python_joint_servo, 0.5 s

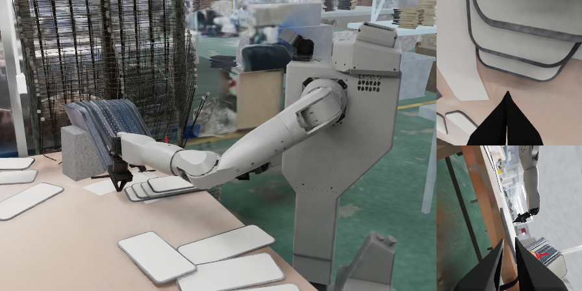R joints 0 -60 46 108 43 28 -26, 402 -115 25, 41 91 7, 23 -17 96, 21. L joints 58 32 -59 -62 -31 -14 75, 768 208 40, 18 -12 -98, -77 61 -21, 0. Torso joints -379. Base. Head 25 57. Camera -170 1828 895, 29 -89 -34, -95 -31 0
right.servo_j([0.002, -1.051, 0.800, 1.883, 0.751, 0.491, -0.447])
right.gripper.move(0.021)
left.servo_j([1.014, 0.555, -1.026, -1.087, -0.548, -0.252, 1.312])
left.gripper.move(0.000)
torso.move(-0.379)
base.move(0.000, 0.000, 0.000)
head.move(0.438, 0.999)

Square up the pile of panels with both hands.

right.servo_j([0.046, -1.041, 0.805, 1.911, 0.406, 0.510, -0.380])
right.gripper.move(0.022)
base.move(0.000, 0.000, 0.001)
